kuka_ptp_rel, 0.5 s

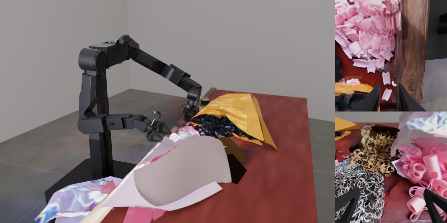R joints 5 4 -2 -106 -4 -1 33, 437 -238 98, 92 -3 -38, -3 -100 0, 100. L joints 52 -31 -68 64 56 -62 -69, 429 180 35, -18 -17 -97, -98 3 17, 27. Camera 990 -1728 819, -32 88 -34, 94 34 0

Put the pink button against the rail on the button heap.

R: GRIP(99.4)
L: PTP_REL {A1 -0.77, A2 0.79, A3 0.03, A4 -1.54, A5 -2.91, A6 -0.43, A7 2.58}
L: GRIP(26.8)
